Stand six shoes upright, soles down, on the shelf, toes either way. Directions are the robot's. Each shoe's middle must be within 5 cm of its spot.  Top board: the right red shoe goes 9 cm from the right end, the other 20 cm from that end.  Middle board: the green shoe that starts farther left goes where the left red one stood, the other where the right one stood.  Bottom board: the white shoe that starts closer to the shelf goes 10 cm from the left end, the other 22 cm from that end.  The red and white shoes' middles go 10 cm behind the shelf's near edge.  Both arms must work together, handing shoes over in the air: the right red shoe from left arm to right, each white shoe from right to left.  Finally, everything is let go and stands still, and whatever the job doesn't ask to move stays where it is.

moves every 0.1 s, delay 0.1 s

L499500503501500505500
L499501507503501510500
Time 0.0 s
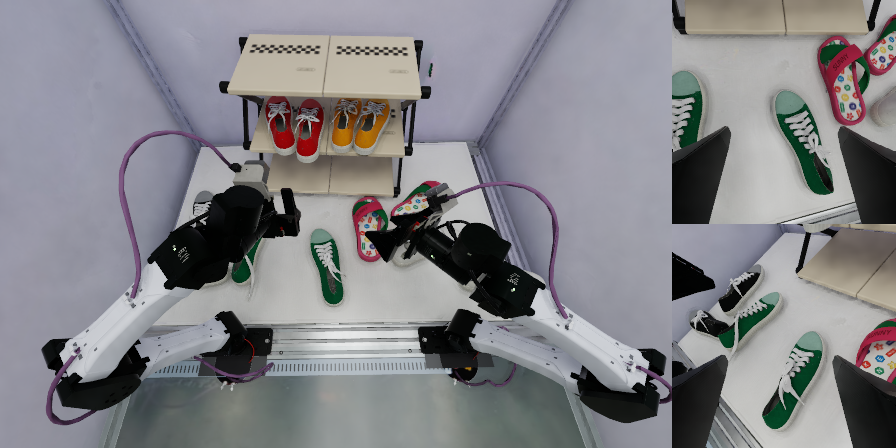C559 R520628326431508572569538562088 L465631336523547585597483483088

L498501511504501514500
L497498513506502517500
L499496516508503520500
L501493519509503523500
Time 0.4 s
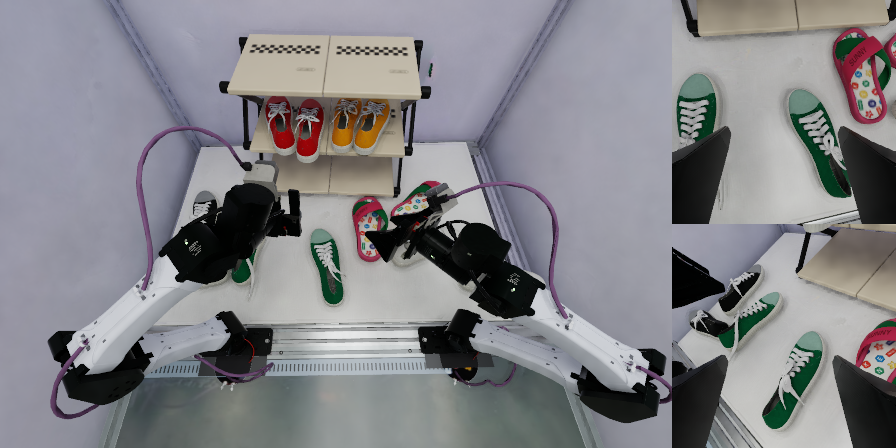C559 R520628326431508572569538562088 L465635338518550585598495482088

L503491522510504525500
L504489524511504525500
L503485524512504524500
L503482524513503524500
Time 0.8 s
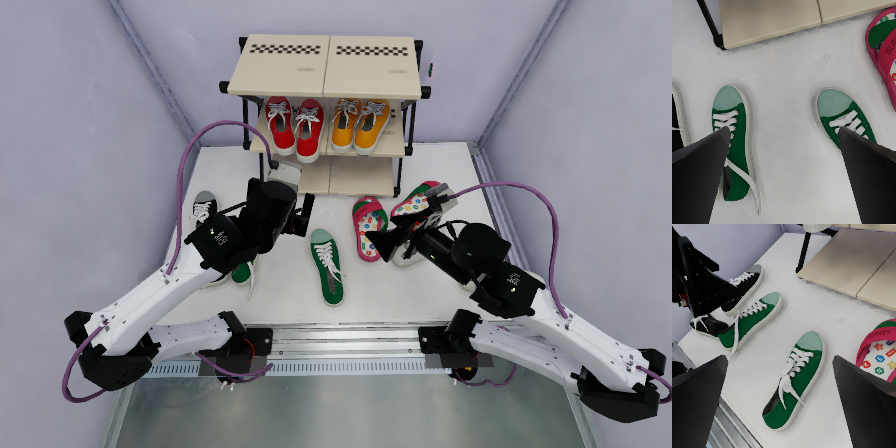C559 R520628326431508572569538562088 L466639344508551586594524476088

L504482524512503524500
L505482524512503524500
L505482524512503524500
L505481524512503524500
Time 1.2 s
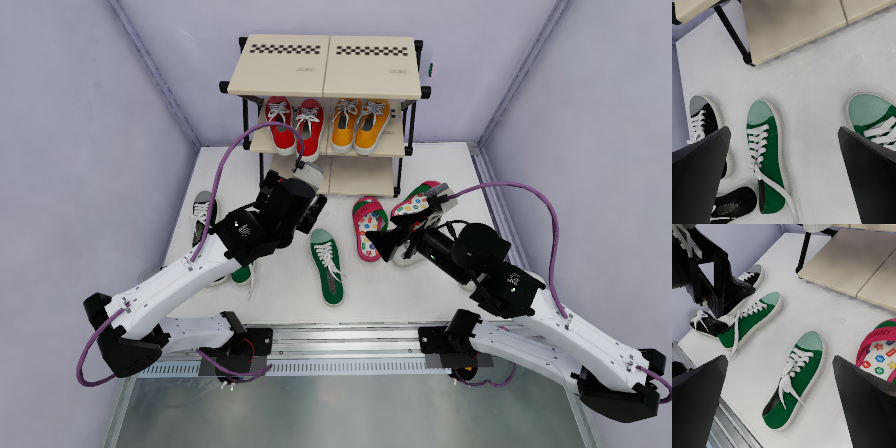C559 R520628326431508572569538562088 L468640350500547588583549474088

L505481523512503524500
L506482523511503524500
L506483523511503525500
L506484522511503525500
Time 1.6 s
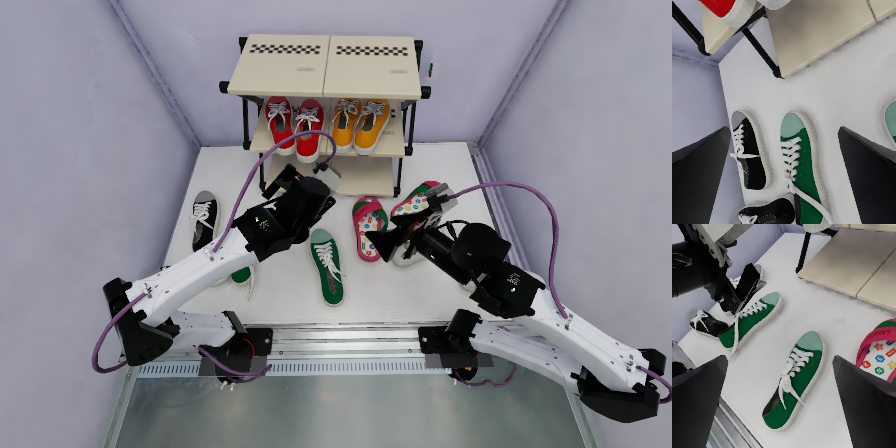C559 R520628326431508572569538562088 L469639356494540591567569474088

L507485522510503525500
L506487521510503526500
L507490520509502527500
L507492519509502527500
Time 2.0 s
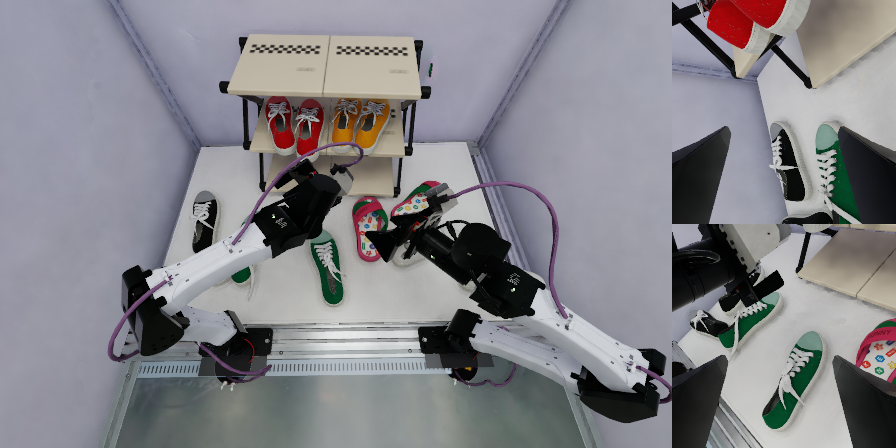C559 R520628326431508572569538562088 L471638362489532594546585477088

L508491519509502527500
L507491518509502526500
L508489518509502526500
L508489518509501526500
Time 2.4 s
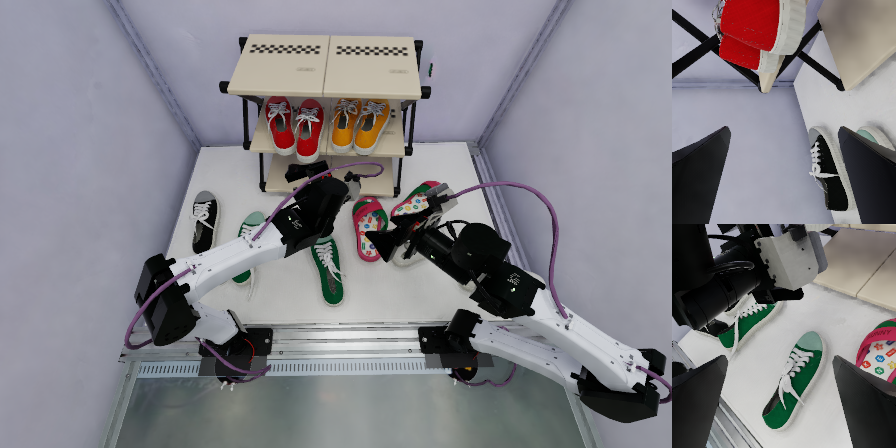C559 R520628326431508572569538562088 L473639367485525596524595479088

L509489517509501526500
L509491517508501526500
L510494516507500525500
L511495515507500524500
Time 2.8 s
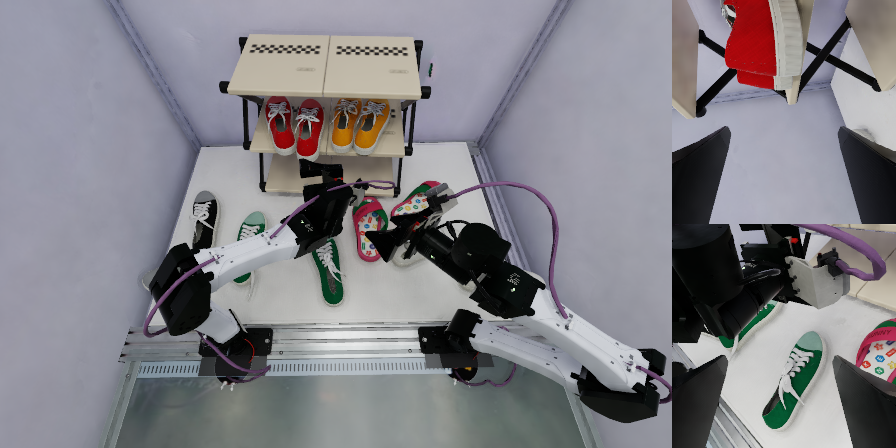C559 R520628326431508572569538562088 L477640371483516597498599484088

L512498514506500522500
L511499513506499519500
L510497512505499515500
L505494508505499509500
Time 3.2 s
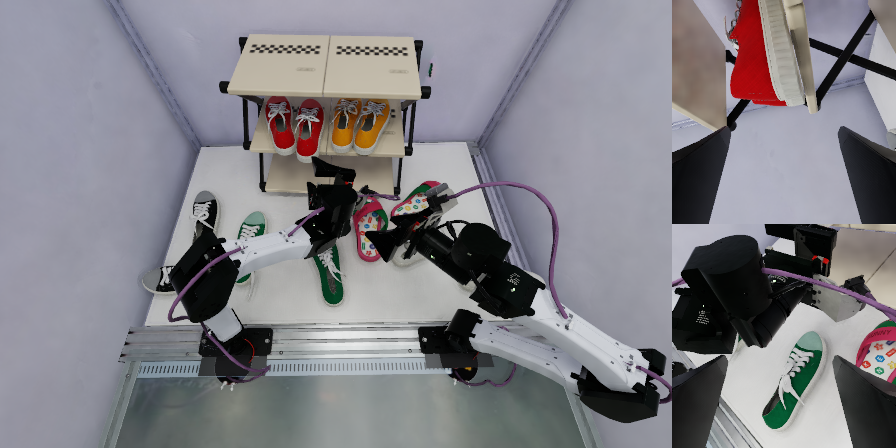C559 R520628326431508572569538562088 L481643376482509598475596487088

L503492507504499506500
L501491508504499504500
L501494509503499503500
L501496511503498503500
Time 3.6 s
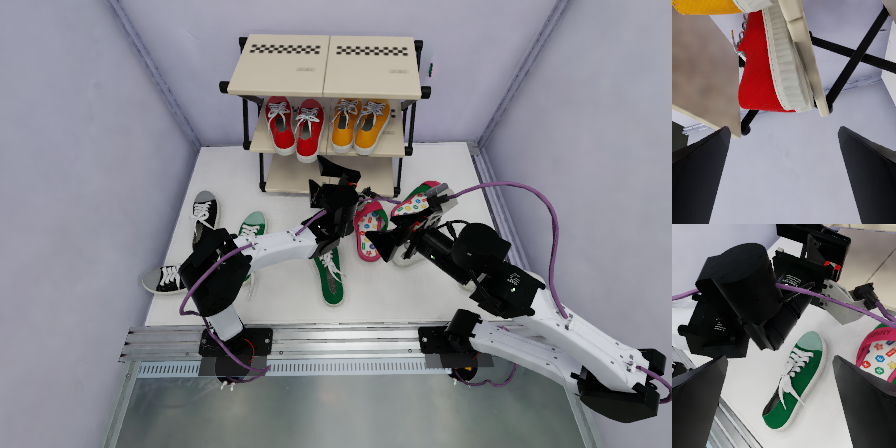C559 R520628326431508572569538562088 L483644377482505598466593489088

L500495512503498502500
L501492513503499502500
L500489511503499500500
L500486508504499498500
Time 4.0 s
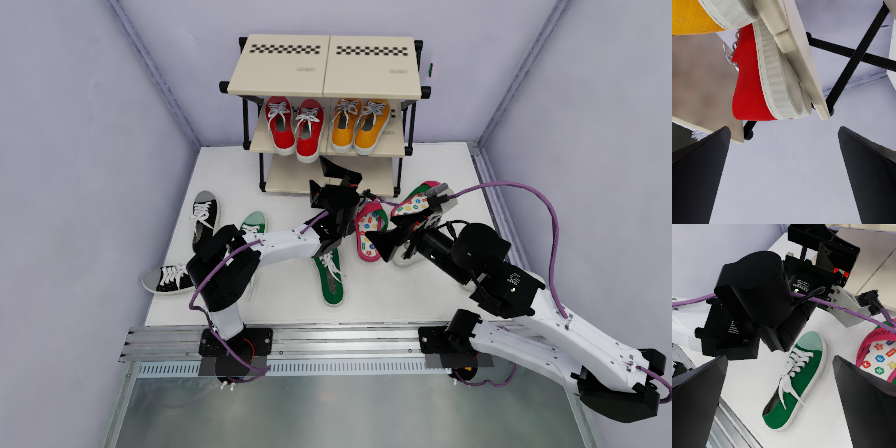C559 R520628326431508572569538562088 L484646379481505598462591488088

L500486506504499497500
L500487505504500497500
L500488506503500497500
L500488505503500497500
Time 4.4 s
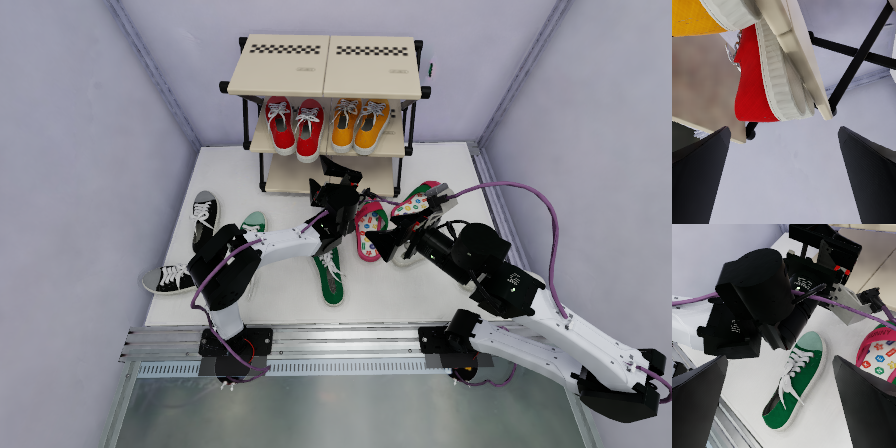C559 R520628326431508572569538562088 L484645380481504598461591488088

L500490505503499498500
L500494503
L500498502
hold
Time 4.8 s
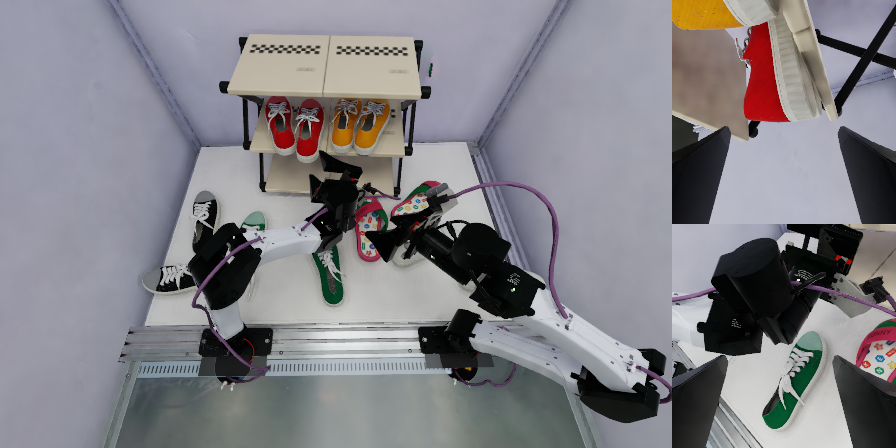C559 R520628326431508572569538562088 L484642381480502598463593491088

hold
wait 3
L500501508499501500500
L499502517499502500500
L497502524
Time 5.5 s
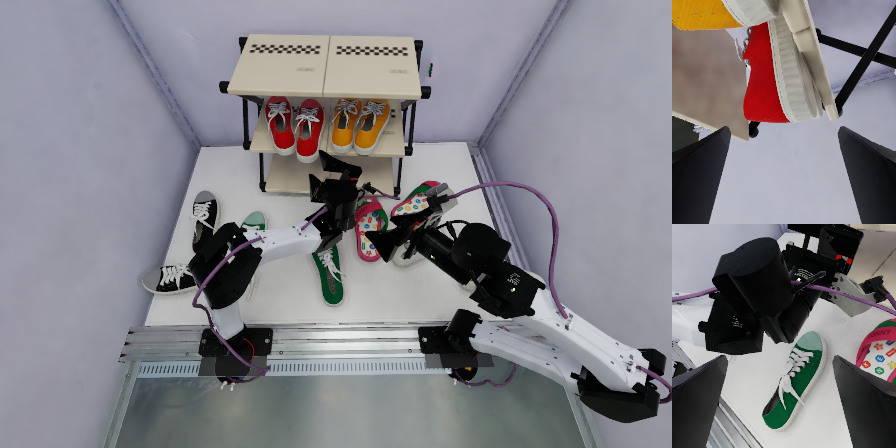C559 R520628326431508572569538562088 L483642382480502598463593491088

L496504527
L497504527497502501500
L499504526497502501500
L500498521497502500500
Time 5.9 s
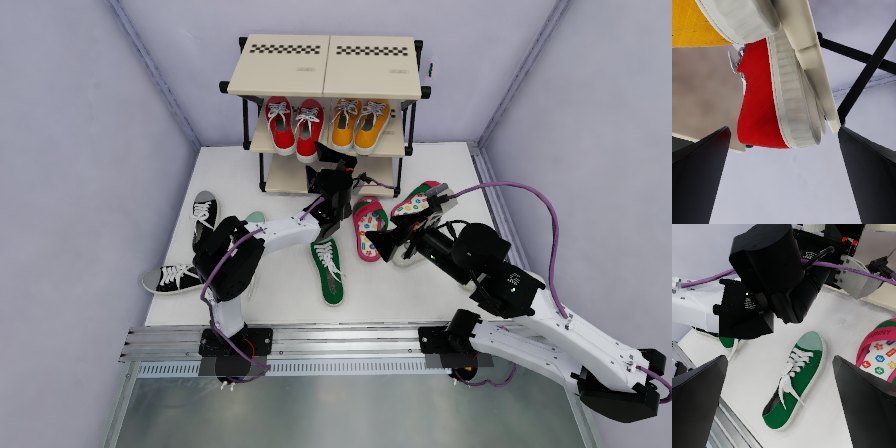C559 R520628326431508572569538562088 L480642391479502598464593490088

L500495516498502498500
L500491509499502494500
L500487505500502490500
L499491502501502485500
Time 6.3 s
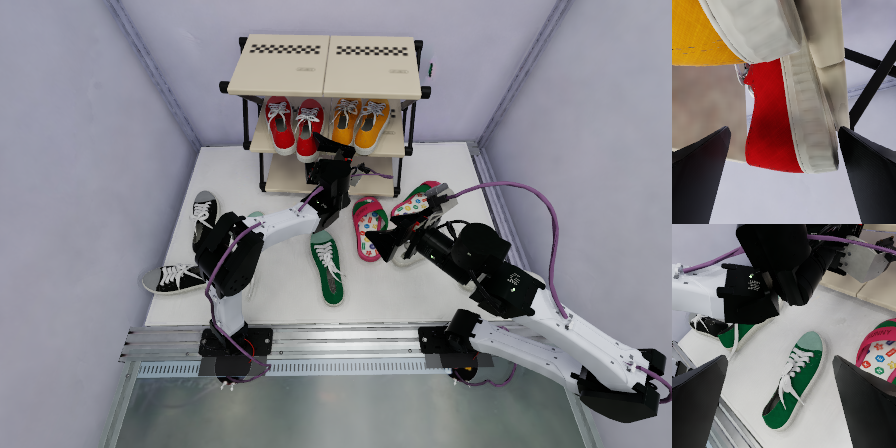C559 R520628326431508572569538562088 L479639395478502598467594490088

L497492500503502480500
L495492498505501476500
L493490497506501474500
L492487496505501477500
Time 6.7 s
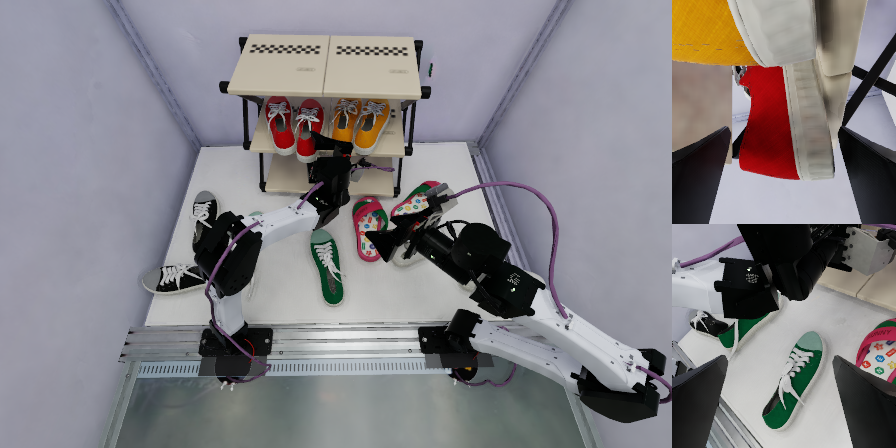C559 R520628326431508572569538562088 L479640396479504598482598492088

L491484495505501481500
L493482495504501486500
L495484495503501490500
L497487495502501493460
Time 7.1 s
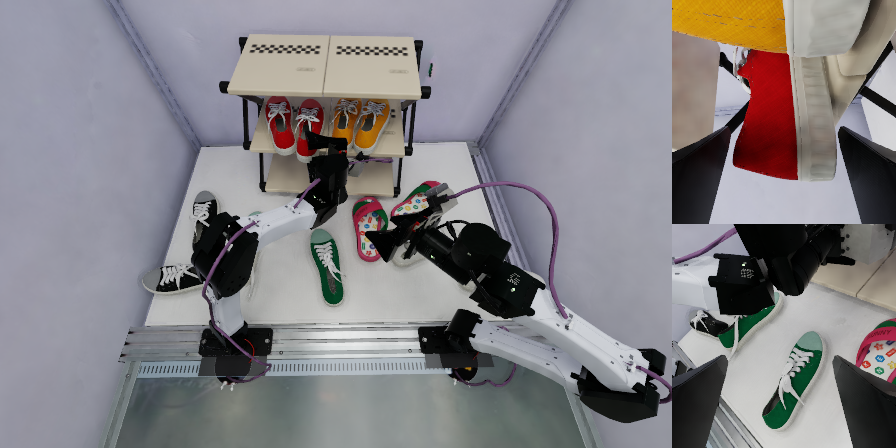C559 R520628326431508572569538562088 L477639396479504598493600494088

L498488495502501495460
L498487495502501495460
L497486495502501495460
L498487496502501495460
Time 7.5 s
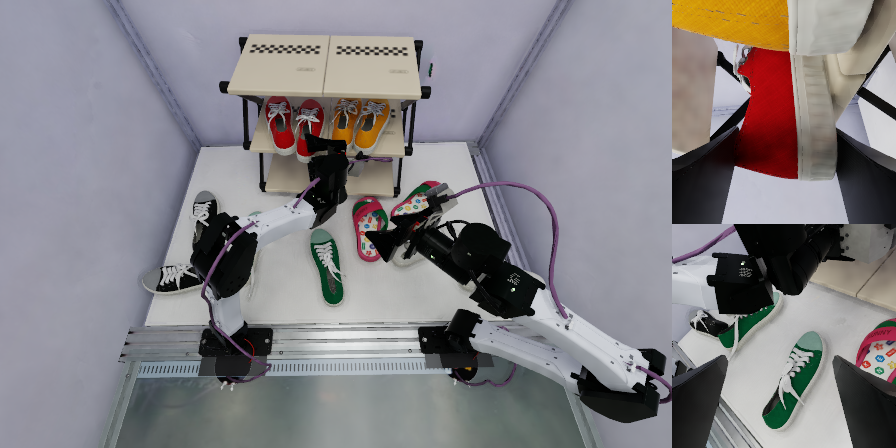C559 R520628326431508572569538562088 L477639396479505598495600494072

L498488496503500496460
L499489497503500496490
L499489498504500497490
L499490498503500497490
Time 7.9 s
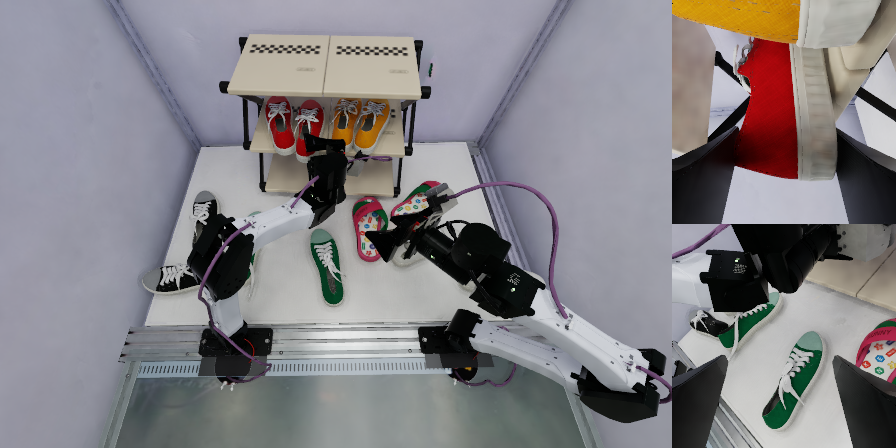C559 R520628326431508572569538562088 L477639396480506598497600493072

L500491498503500498490
L500493499503500498490
L500495499
L501497500
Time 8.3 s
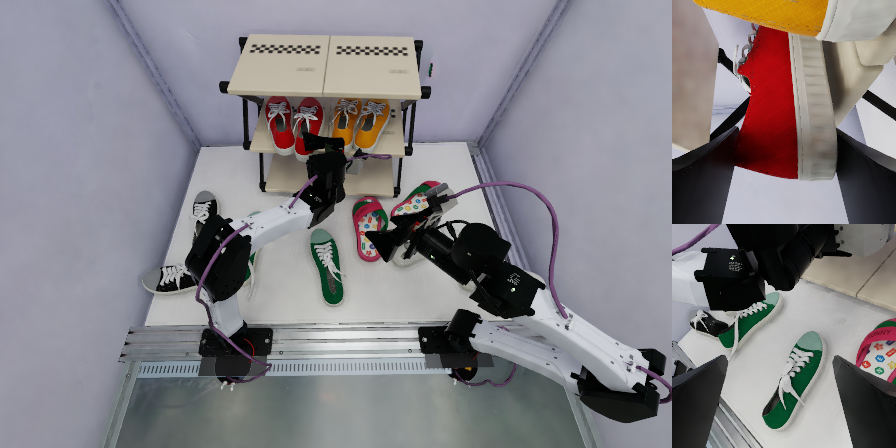C559 R520628326431508572569538562088 L477637395480505598498600495072

hold
hold
hold
hold
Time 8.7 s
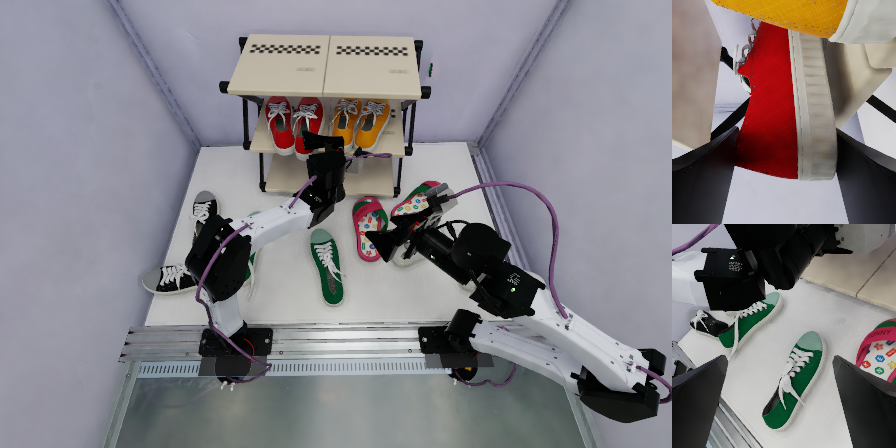C559 R520628326431508572569538562088 L477636395480503598500600497072

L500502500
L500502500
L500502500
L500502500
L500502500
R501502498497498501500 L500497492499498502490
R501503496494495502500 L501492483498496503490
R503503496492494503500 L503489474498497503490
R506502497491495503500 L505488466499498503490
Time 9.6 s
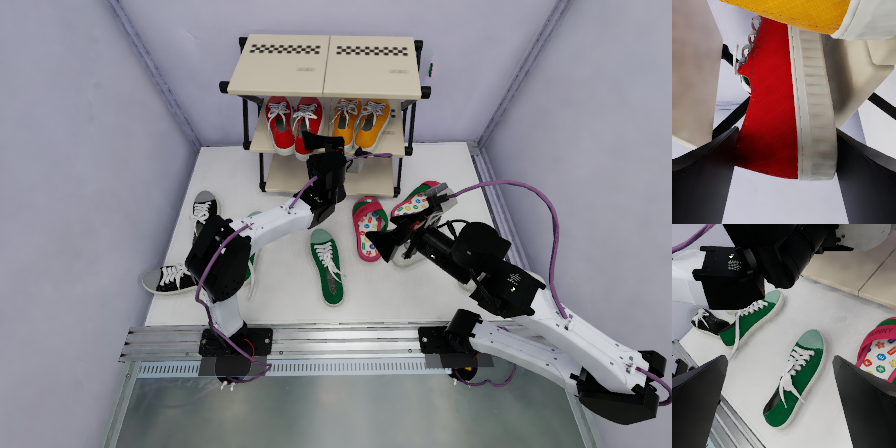C559 R521630327430510571568540561088 L477635393478503598499600496072

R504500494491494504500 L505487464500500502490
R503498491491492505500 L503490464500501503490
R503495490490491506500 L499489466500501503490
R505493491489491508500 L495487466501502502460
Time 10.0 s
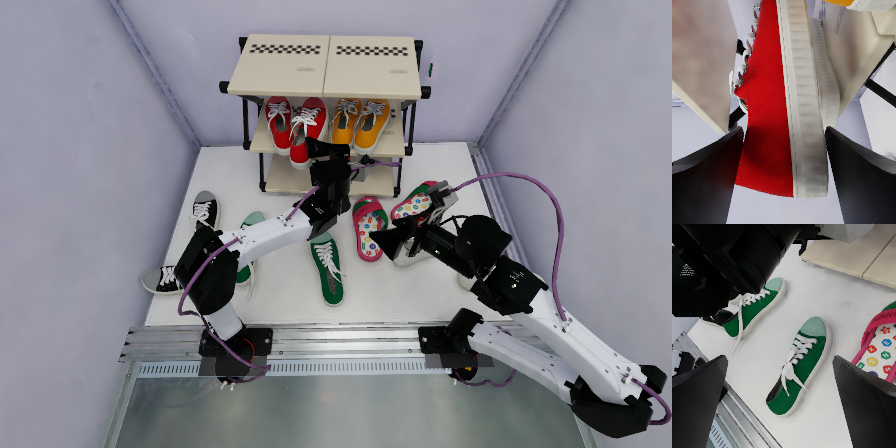C559 R523633327428516567565547559088 L480628382482500598500600500034

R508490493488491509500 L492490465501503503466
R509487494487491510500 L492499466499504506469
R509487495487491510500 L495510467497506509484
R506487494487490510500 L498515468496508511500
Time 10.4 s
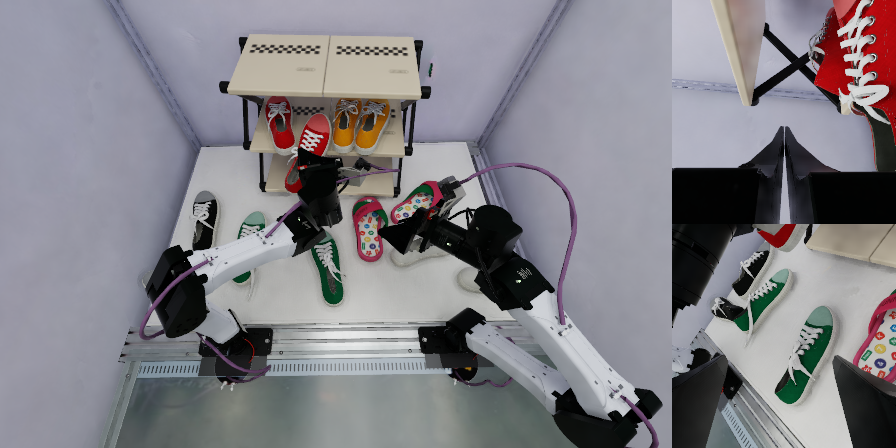C559 R528632329425518564560559554088 L476618369486493599506600508000

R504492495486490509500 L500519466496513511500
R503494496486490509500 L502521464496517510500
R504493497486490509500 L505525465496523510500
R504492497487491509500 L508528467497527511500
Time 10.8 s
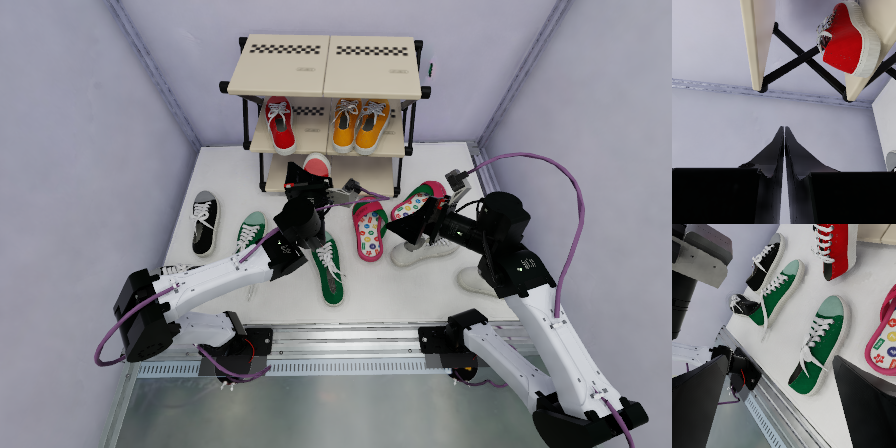C559 R531633331422521559554569548088 L472617358495490599507599510000

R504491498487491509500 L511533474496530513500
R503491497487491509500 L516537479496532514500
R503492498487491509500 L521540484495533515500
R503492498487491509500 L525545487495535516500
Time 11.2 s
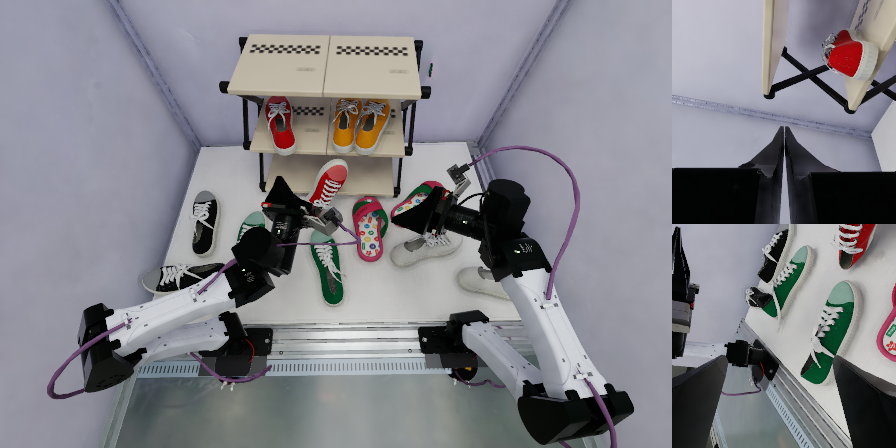C559 R533635333418523552547579538088 L467616347519483597512598515000

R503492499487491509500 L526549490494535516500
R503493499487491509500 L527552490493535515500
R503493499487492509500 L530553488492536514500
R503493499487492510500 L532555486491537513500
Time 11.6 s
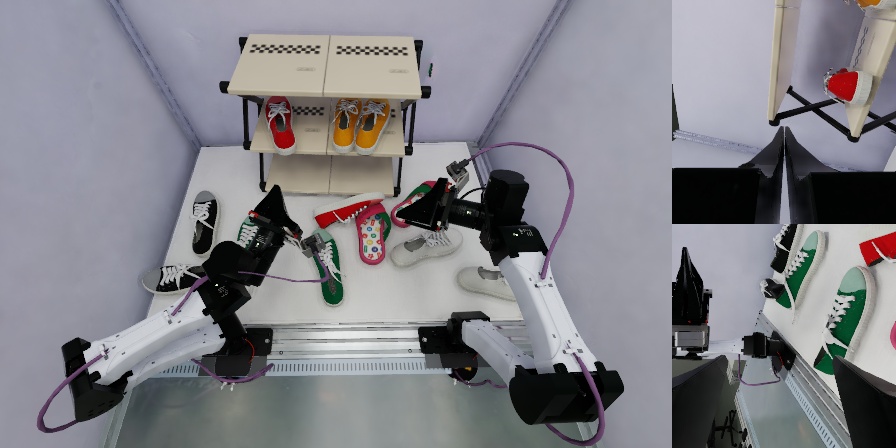C559 R535636336414524544539588528088 L466618341547477585512597520000

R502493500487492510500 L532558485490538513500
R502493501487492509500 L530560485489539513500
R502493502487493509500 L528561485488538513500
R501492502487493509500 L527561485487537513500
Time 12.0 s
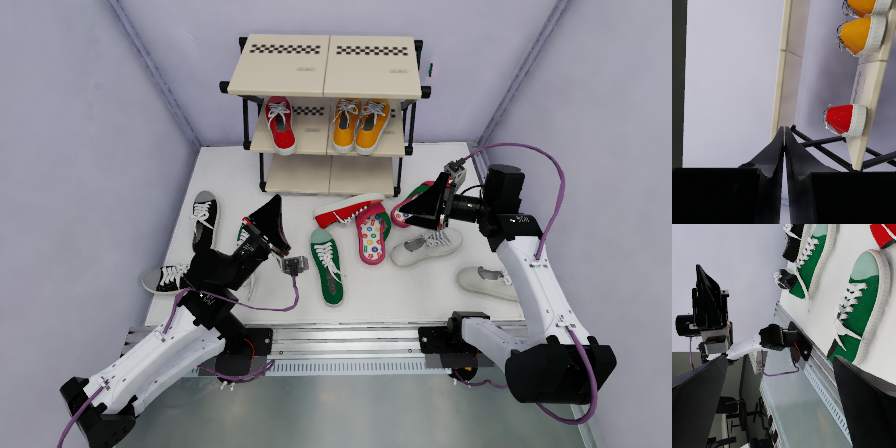C559 R536637338411523538532593518088 L467620336567474570513596523000

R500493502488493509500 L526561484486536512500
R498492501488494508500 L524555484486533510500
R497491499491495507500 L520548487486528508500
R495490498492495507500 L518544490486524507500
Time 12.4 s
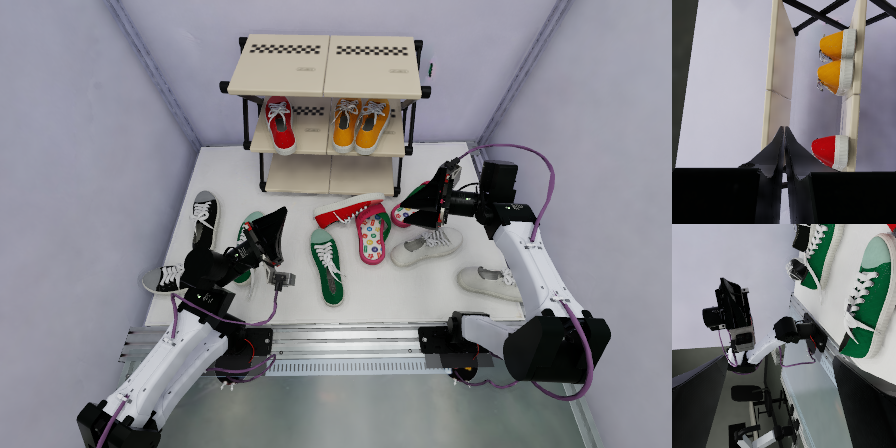C559 R536639341408522532525597507088 L470628332586480548510597523000

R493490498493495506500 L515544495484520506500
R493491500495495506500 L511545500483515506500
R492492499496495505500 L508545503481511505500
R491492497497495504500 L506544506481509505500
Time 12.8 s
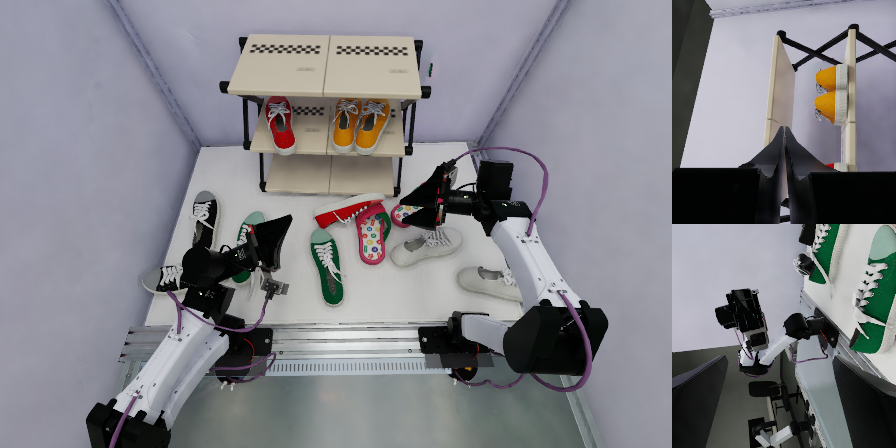C559 R536639342407521530522597500088 L472630329592482536510597524000

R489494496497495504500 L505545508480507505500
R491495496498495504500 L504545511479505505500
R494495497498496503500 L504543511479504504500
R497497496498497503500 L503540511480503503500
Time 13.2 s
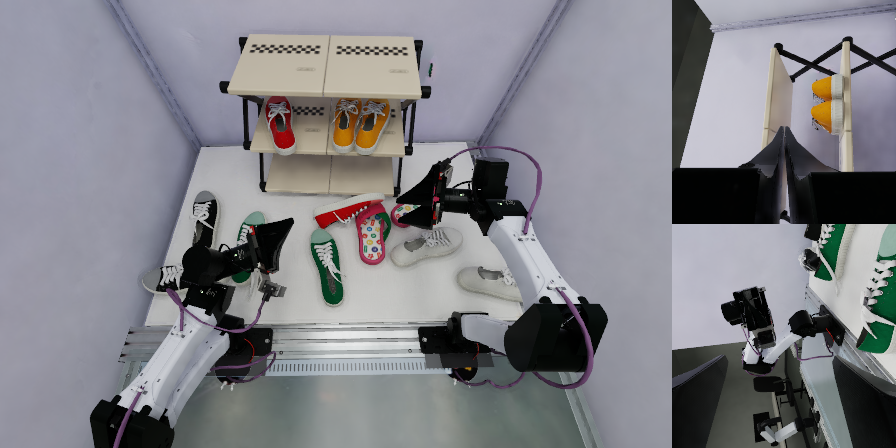C559 R534639342406520527521598500088 L473631328594484531509597523000

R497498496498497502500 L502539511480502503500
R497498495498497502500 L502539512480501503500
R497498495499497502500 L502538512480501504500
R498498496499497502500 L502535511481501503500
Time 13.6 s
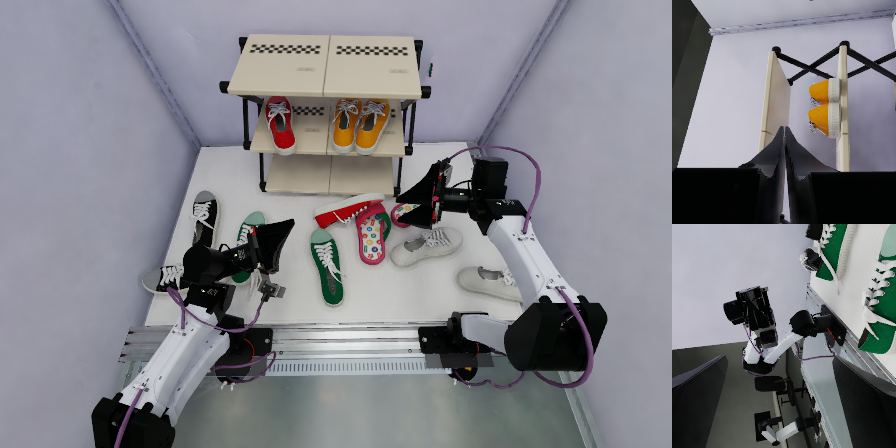C559 R533638342406519527520598499088 L473633328594485530509597521000

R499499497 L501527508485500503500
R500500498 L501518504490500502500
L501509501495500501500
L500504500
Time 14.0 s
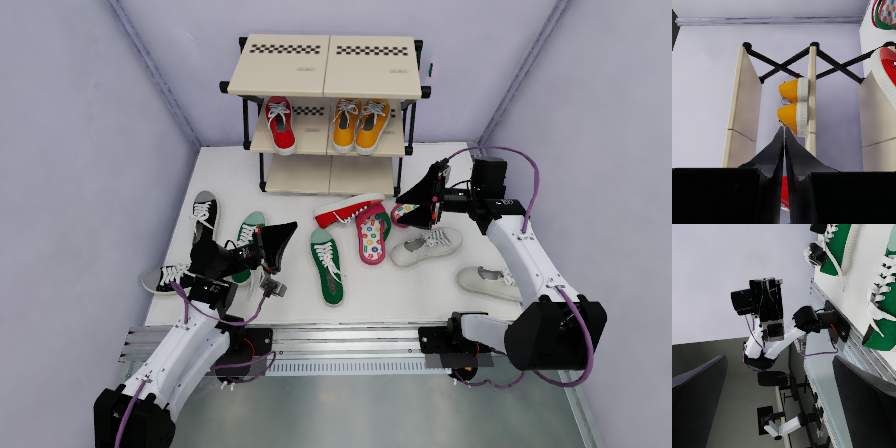C559 R533638341405518525518598499088 L473641331595491531507600507000

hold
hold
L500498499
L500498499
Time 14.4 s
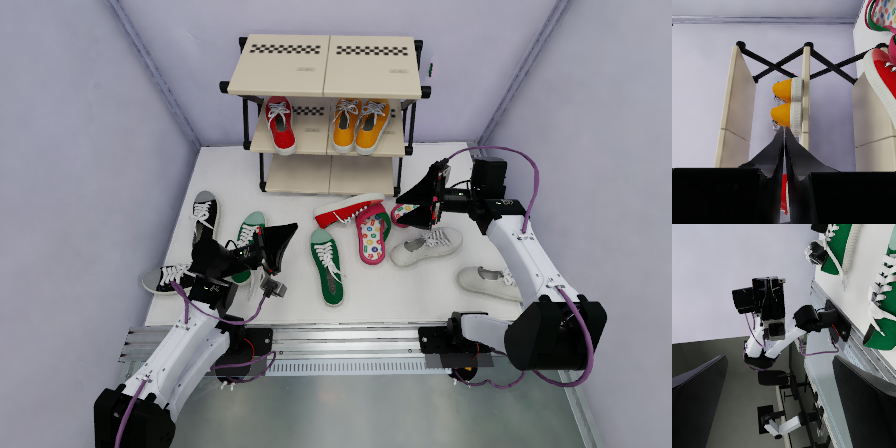C559 R533638341405518524518598499088 L473642331595492531506600505000

L500498499
L500498499
L500498500
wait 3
L500504506496496501540
L499510512490492502540
L499515517486489503540
L498516520484486504540
